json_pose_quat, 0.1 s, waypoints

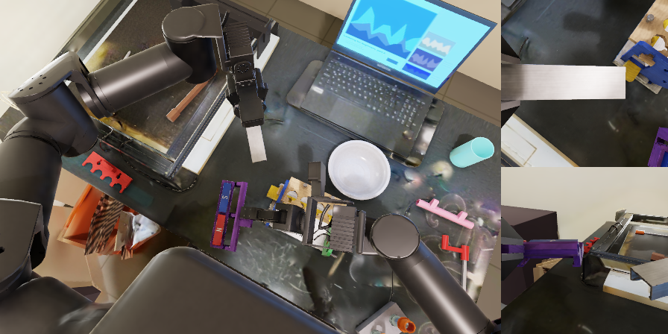R 244 65 194, -28 86 -43, 20 -39 -90, 8. L 469 187 192, -7 -16 -99, -63 77 -8, 35. Camera 166 16 899, 24 13 -96, 49 -87 0
{"right": {"position": [0.244, 0.065, 0.194], "rotation": [0.528, -0.831, -0.161, 0.066], "gripper": 0.008}, "left": {"position": [0.469, 0.187, 0.192], "rotation": [0.059, 0.331, -0.940, 0.062], "gripper": 0.035}}

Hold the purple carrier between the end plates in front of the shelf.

{"right": {"position": [0.243, 0.066, 0.195], "gripper": 0.000}, "left": {"position": [0.434, 0.190, 0.193], "rotation": [0.086, 0.208, -0.974, 0.025], "gripper": 0.000}}
